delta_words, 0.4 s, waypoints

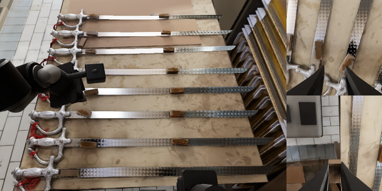R 88 444 -20, -18 98 5, 0 -5 100, 17. L -172 453 232, 21 96 18, 22 14 -97, 30. Camera 552, 0 89 45, 100 0 0

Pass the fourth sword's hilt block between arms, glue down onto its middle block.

R right 2 down 10 away 18 tipaway 2 ccw 1 tipright 10 close 6 L left 11 down 17 away 40 ccw 2 tipleft 12 open 1
